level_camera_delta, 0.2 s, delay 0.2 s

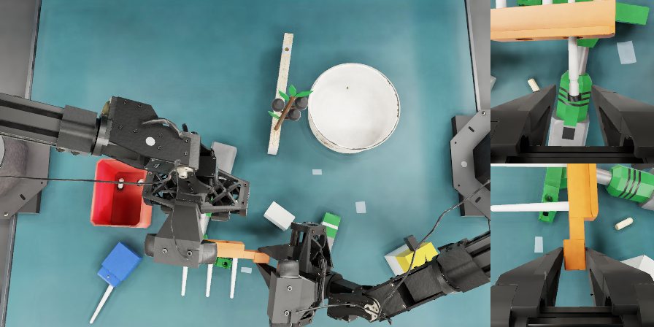R 29 724 -10, -70 66 27, 14 -24 96, 18. L -69 703 69, 0 97 -23, -99 3 12, 30. Camera 791, 0 98 20, 100 0 0

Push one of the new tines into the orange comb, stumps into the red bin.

R500500500500500500486 L503495518504498498501
